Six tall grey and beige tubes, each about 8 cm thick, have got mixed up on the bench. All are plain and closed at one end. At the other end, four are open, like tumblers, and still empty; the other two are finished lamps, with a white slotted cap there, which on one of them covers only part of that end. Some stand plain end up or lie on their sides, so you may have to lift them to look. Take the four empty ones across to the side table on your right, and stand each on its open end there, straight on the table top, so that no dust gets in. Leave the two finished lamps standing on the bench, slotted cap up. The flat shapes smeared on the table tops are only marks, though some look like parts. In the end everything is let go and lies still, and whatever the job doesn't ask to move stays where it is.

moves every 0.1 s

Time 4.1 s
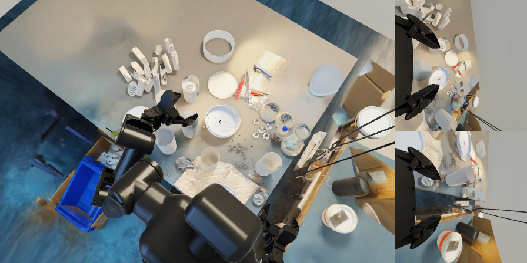C573 R588782251540557572587500452106e523711136 L492749358564558550561501421105e422738259

L504503491500504500500
L507506481500509501500
L509510471499514502500
L510512468498518502500
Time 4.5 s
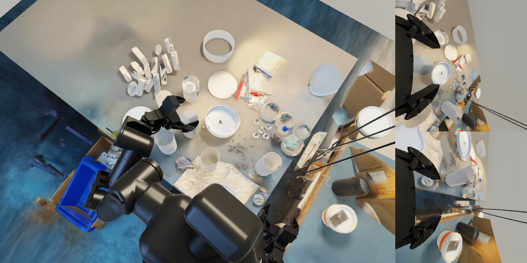C573 R588782251540557572587500452106e523711136 L496751349571558540548502412105e416734256

L510514467498520503500e470480500
L509514468499519503500e471480504
L510514467499519503500
L510515466498520503500
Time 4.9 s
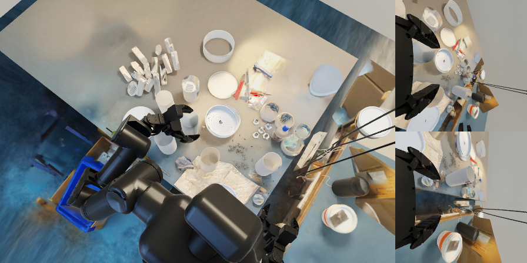C573 R588782251540557572587500452106e523711136 L501756336577561517520502402105e406727258

L510514467498520503500
L510514468498519503500
L511514467499518502500
L511515468499517502500
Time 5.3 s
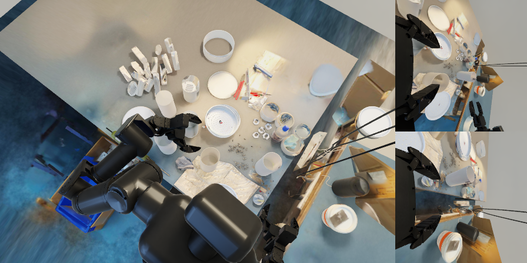C573 R588782251540557572587500452106e523711136 L506761323577563495493501400105e401722263

L511516468498509502500
L511515471
L507509478
L506508483
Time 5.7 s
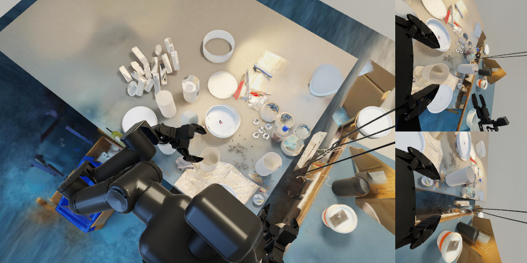C573 R588782251540557572587500452106e523711136 L509766314576564491488500401105e399721262

L507509485
L507508483
L505507486
L503504492
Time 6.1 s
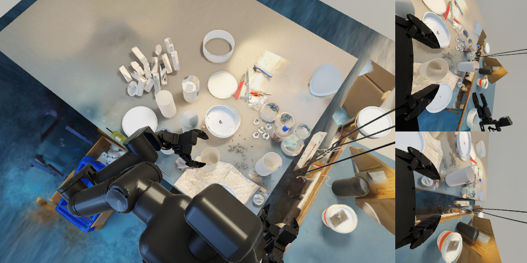C573 R588782251540557572587500452106e523711136 L511769308576564491488500401105e399721260

L502504494
L502505495
L502506495
L502506496
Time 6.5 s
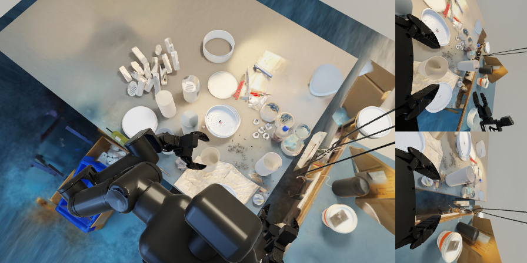C573 R588782251540557572587500452106e523711136 L512770307576564491488500401105e399721259

L502505496
L502505496
L502505496
L501503497
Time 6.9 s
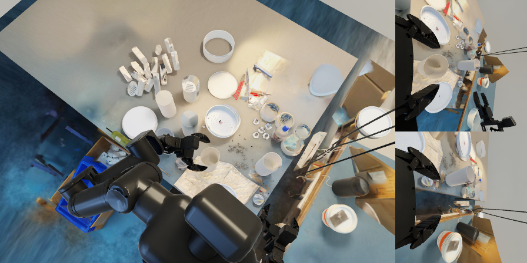C573 R588782251540557572587500452106e523711136 L513772306576564491488500401105e400721259

L500502498
L500501499
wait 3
R500493501505501505500 L503509499
R500486503510502511500 L506518497
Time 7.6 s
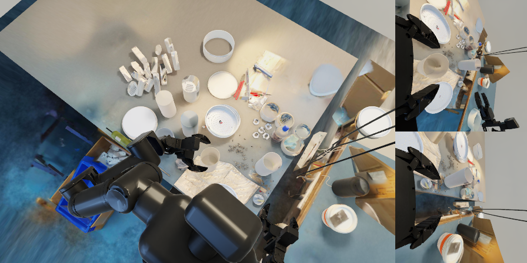C573 R588781252537556574587508451106e523711136 L514775305576565491488500401105e400722259

R503486501511503513500e511493491 L510524497
R504488500512503512500e517492489 L511527497
R502492498511501512500 L509524498
R501493498511502513500 L507520498
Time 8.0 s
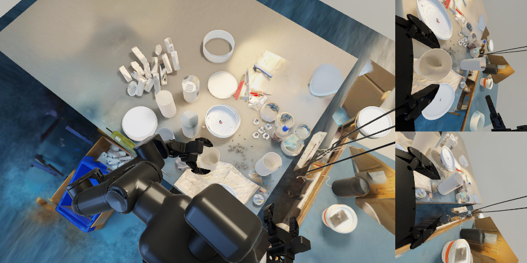C573 R587776253529549582582531452106e526709134 L517784304576565491488500401105e403724259

R503491499511503512500 L505513500
R503491500511503513500e515495493 L504508500
R503491500511502512500e520495491 L502503501501501499464
R500494499510501512500 L501500501501501499464
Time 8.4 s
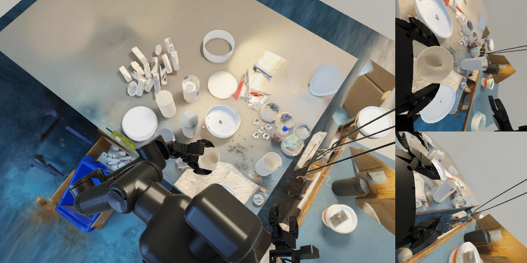C573 R588770253523537590571557458106e530708132 L518788304576564490487500401094e404725260

R500493500511502513500 L500490501500500500468
R502492501511502512500 L500480501500500500482
R503493501510502511500e510499497 L502468501501500499487
R503493500509502510500e512498496 L502463501501500499487
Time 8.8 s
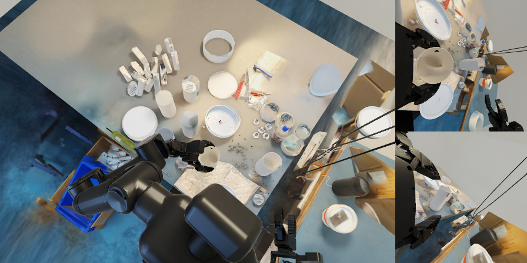C573 R589766254521526594558575467106e531709132 L518780304576565491489499401083e403725260

R499497500506501507500 L502471501501501499487
R499497500505501506500 L501470501500501498490
R500494502507501508500 L501465500499500498490
R501495501507501508500 L502465501500500498490
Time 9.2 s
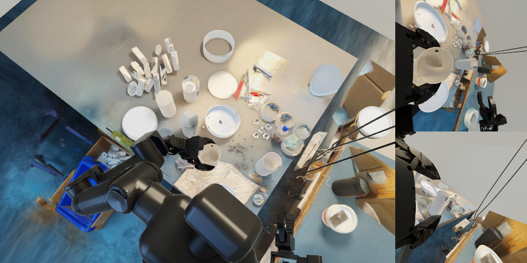C573 R588764254519519596550583473106e532709132 L518770304576564490488498401083e402724260

R502495501507502508500e507501499 L513469497496499493490
R501493501508502509500e507501499 L523469495492498489490
R498496501506500506500 L518478496494499491490
R500496501506501507500 L520481497494499491490
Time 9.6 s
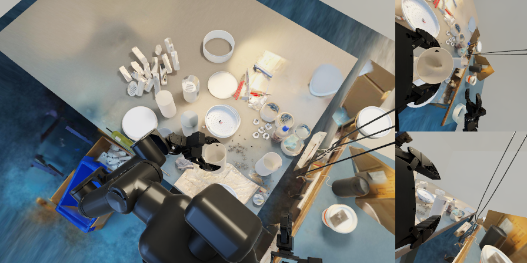C573 R589762255520512597540590481106e534709132 L524760301583555486490491401083e406728258

R500493502509502510500 L527481493491498489490
R500493502510502511500 L532479490491498487490
R500493502510501511500e505504502 L531480490490498487490
R500493502509501511500e506503501 L531480490490499488490
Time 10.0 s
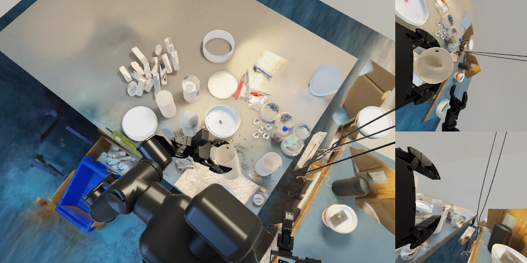C573 R589758255522499598523597495106e534711133 L536752297591537482490477403083e416734253

R500494502509501510500 L532481491490498488490
R500493502509502510500 L532481490490498487490e516508497
R500493502509502510500 L532481489490498487490e512506500
R499493502509501510500 L531483489491499488490
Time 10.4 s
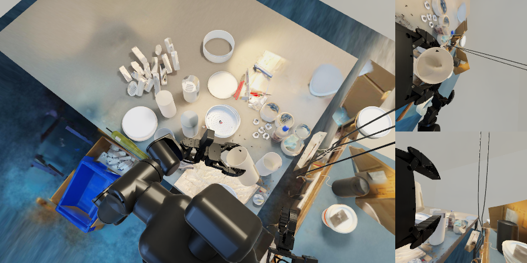C573 R589754256525490596508599509106e535713135 L549746293597518481489464407083e424737251

R500494502509501510500 L531481489490499487490
R501494503509502510500 L532480489490498487490
R500494503508502509500e505504502 L531481490490498487490e513505502
R500493502508501509500e507503501 L531481489490499487490e509505507
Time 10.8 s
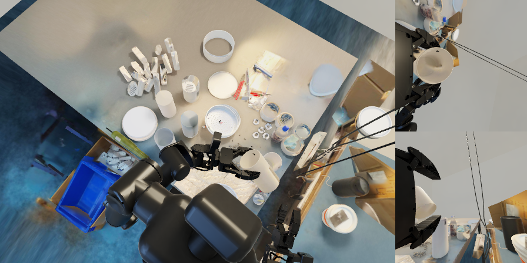C573 R590751257530481594495598522106e535715136 L561739289599498484485452413083e432740247

R499494502508500509500 L530484488491499488490
R500494503508501509500 L531482488490499487490
R500495503507501508500 L528483489490499488490e517505501
R500497502505501505500 L519487494494499492490e505504512
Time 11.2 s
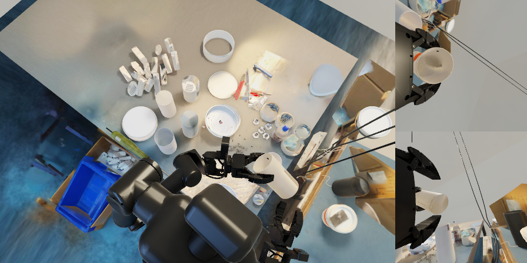C573 R590749257533475591484593532106e536717137 L573734285597481488479444420083e439742247

R500496501504501504500 L515491493497500495490
R500494502504501505500e505501500 L514489494498500496490
R500494502504501504500e506500499 L514488495498500496490e504504513
R499495503504500503500 L511489498499500496490e500504519
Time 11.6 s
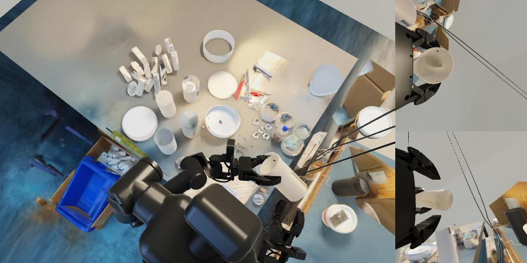C573 R590747258536472589479591536106e536717137 L578732283597477490478441422083e441743249

R500497502502500502500 L506493497
R500497502 L506493497
R500496503 L506493499e497502517
R501495503 L506492499e495502522
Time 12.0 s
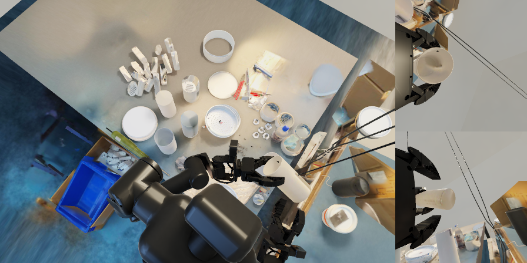C573 R590746259536472589478590538106e537718138 L581731282597476489477441422083e440744255

R502495502501500501500 L505493497500500498490
R502495502 L505493497
R501495503 L506493498e498501520
R501496503 L504493500e495501526
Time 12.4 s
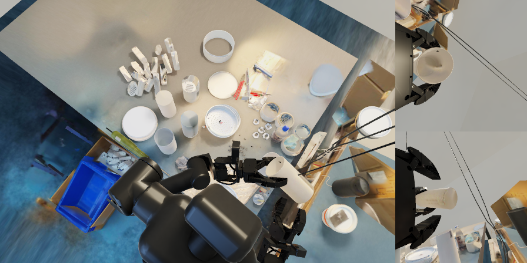C573 R590744260537471589477589539106e537717138 L583730281596475491477441423083e440744260

R501498501 L501494498
Re505499499 L500495499
Re505499499 L500495501
L500495501
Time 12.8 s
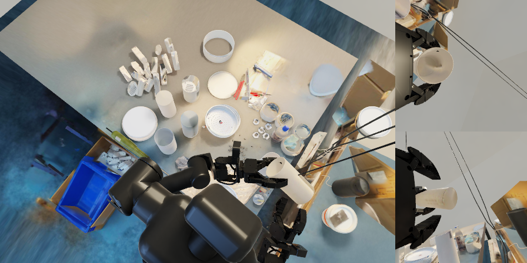C573 R591744260537471588477589539106e538717137 L583730281596475490477441423083e439744263

L500495501
L500497501
L500497501
hold
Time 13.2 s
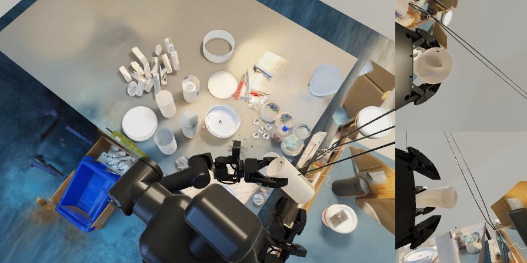C573 R591744260537471588477589539106e538718138 L583729281596474490476441423083e439744263

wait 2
R503498509
R506495519
R509490527 Le496499514
R511489530 Le495499517
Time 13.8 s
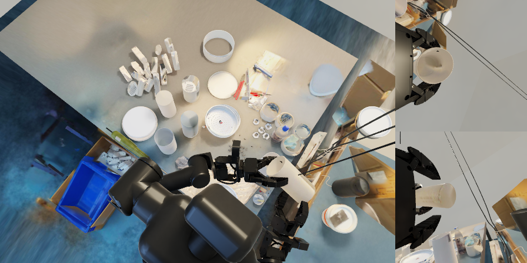C573 R593742268537472589477590538106e539722141 L583728281596474490476442423083e439744265

R510489527 L501502498
R509490522 L500502499
R506494515
R504496509 Le496498515
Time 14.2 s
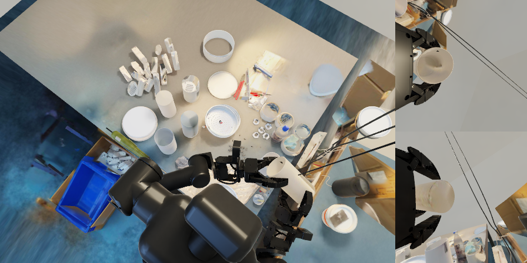C573 R596739275537471588477589539106e541726146 L583729281596474489476442422083e438744266

R502498504500500500464e507501501 Le496498514
R501500502500500500464e506500499
R499499501500499499469
R500499501500500499483
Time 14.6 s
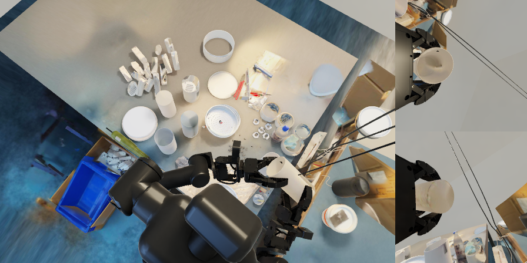C573 R597739276537471589477589539084e542726146 L583729281596474489476442422083e438744269

R500499501500500500487
R500499500500500500486
R500500500500500500486
L500501500500500500523
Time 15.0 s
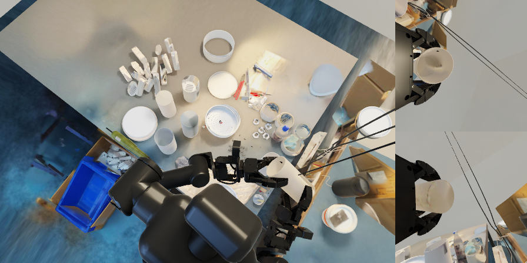C573 R597739276537471589477589539084e542727146 L583729281596474490476442422083e438743270

L500501500500500500523
L500501500500500501519
L499502500500500501509
R507503495 L492503500e491497508
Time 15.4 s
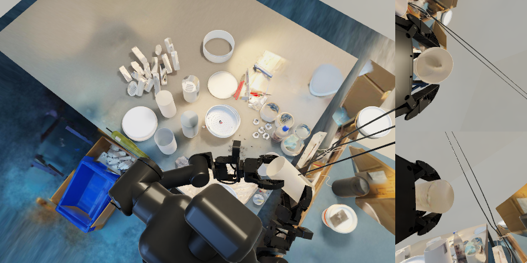C573 R597739276536471589477589538084e543726145 L582729281596474490476441423106e437743270

R514507490 L486504501e486495508
R522509486499500497490 L481506501
R527510485497500495490 L477507502
R533505488494501493490 L475509504502500504500
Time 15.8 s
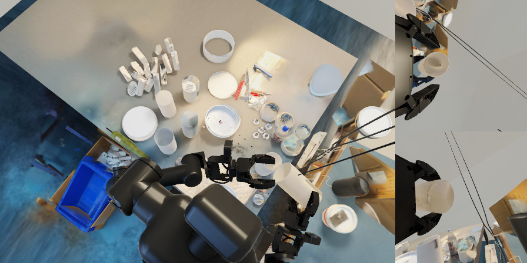C573 R604743271536472589479591536084e548725144 L575730282596474489476442422105e430741272

R535500491493501491490 L475509504503500507500
R536496493491501489490 L484506509505499509500
R537496493490501488490 L492505513506499512500e487491514
R536493493490501487490 L500500517506499512500
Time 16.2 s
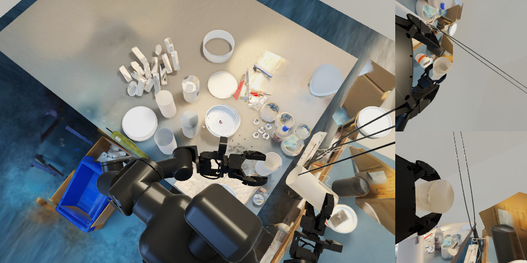C573 R620743268533480593495597522084e558721142 L569734286599491489486444418105e422736278

R537494494490501487490 L505497519507499511500
R537494494490501488490 L508499516507499510500
R537494495490502488490 L509502515507499510500
R537493495490502487490 L508507511507500511500
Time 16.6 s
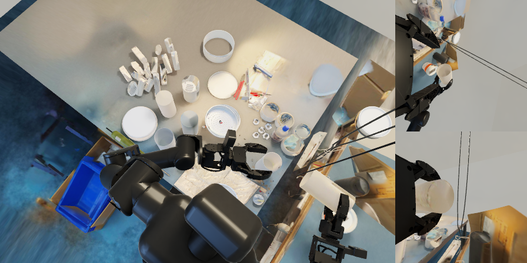C573 R634742266531490594512599507084e567717141 L572736292599508490495450413105e425736286

R537493495490501487490 L508509511507499511500
R538492494490501487490 L507511508506499510500
R538492493490501487490e519491502 L507511505506500510500
R537492492490501488490e517490502 L506512504506500510500
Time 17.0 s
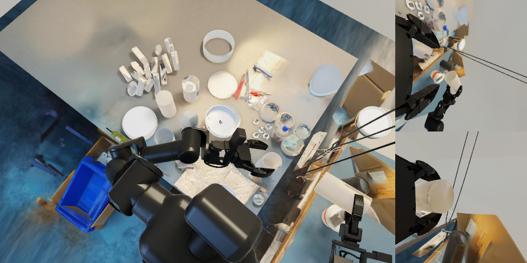C573 R646740263531498595527596493084e574713141 L574741295597523492503457410105e429735292

R538491490490502488490 L506511504505499509500
R536490488490502487490 L505512502505499509500
R535491486490502487490 L505513502505500510500
R534492483490501488490 L505513502505500510500
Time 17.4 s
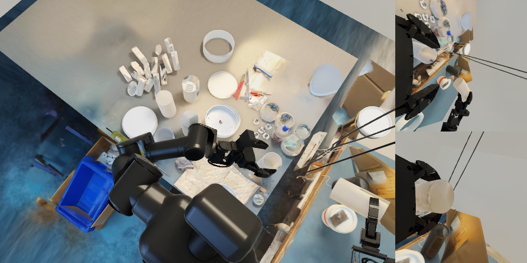C573 R661738258533508594545586477084e582707141 L576748297592539496511466406105e437736296

R532491481490501488490 L505512503505499509500e521504502
R529490477490502488490 L505512502505500508500e520504500
R526490474490502488490 L504512503505500508500
R521490470490501488490 L504512504505499509500
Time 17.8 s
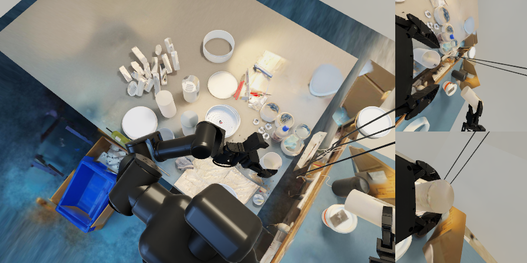C573 R672735249536517592558573464084e584700138 L578754298586551500515475404105e445737297

R517489468490501488490 L504512501504499508500
R512489465490502488490 L504511501504499508500
R507489465490501488490 L503512501504500508500
R503494466490501488490 L504510501504500507500
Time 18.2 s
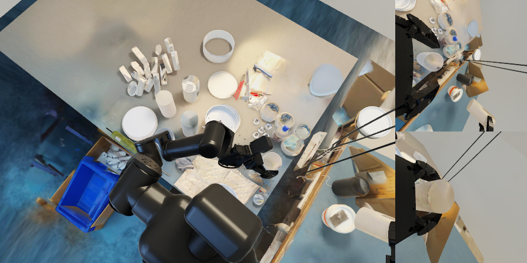C573 R676733235541525588569555453084e580696134 L579759299579560505519483403105e454738298

R502497466490501487490 L503512501504499508500
R501507468491501488490 L503511500504500508500
R502513471491502488490 L503510501504500507500e517495509
R500522476490501489490 L503510501504500507500e514493512
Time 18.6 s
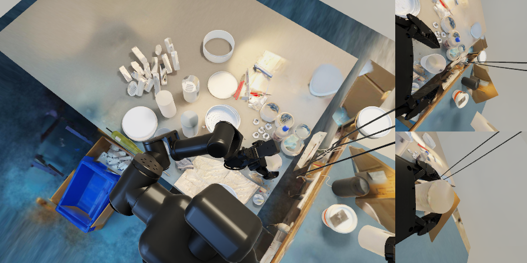C573 R676737222547530583576534445084e573695130 L580763299572569509521490403105e461737299

R499527481490501489490 L503511502504500507500
R500530485491501489490e490512501 L503511501504500507500
R501532486491501489490e491514502 L503511500503500506500
R502532490492501490490 L503510500502500505500e508491514
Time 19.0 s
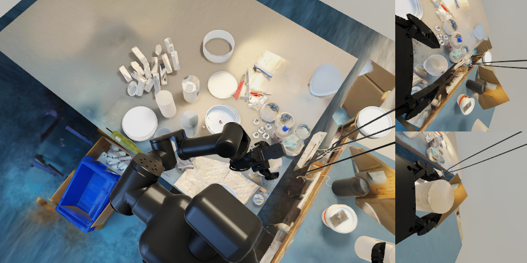C573 R676749216552534579580514441084e569698130 L581767299566574512522496402105e467736300

R501532493493501491490 L502509501502499504500e504489518
R501532494494501492490 L500510504503499503500
R501533495497501496490 L500508501
R502534496 L500507501
